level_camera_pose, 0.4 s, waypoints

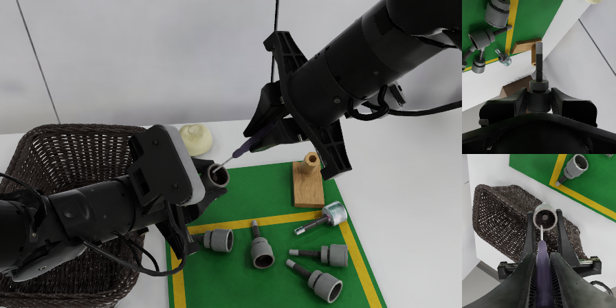R 31 329 354, -54 81 23, 36 47 -81, 10. L -26 421 376, 68 40 62, -42 -47 77, 30. Camera 583, 0 71 71, 100 0 0
R508582339446581523536547419010 L493605344568540562458453577030

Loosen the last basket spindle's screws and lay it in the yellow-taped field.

R506584339446581521536546419000 L493605344568540562457452577000
